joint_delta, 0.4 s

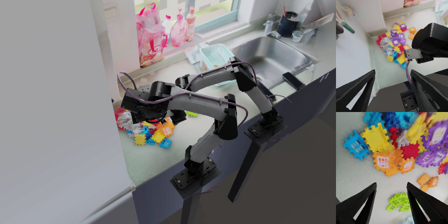R joints 58 129 106 -59 9 -28, 273 155 83, 22 4 -98, 97 -8 21, 62. L joints 47 68 79 -82 33 59, 219 328 297, 58 -18 -79, -30 -95 0, 72. Camera -376 655 1093, 52 -38 -76, -58 -81 1

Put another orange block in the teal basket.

R526543550486506489501 L500500500500500500501
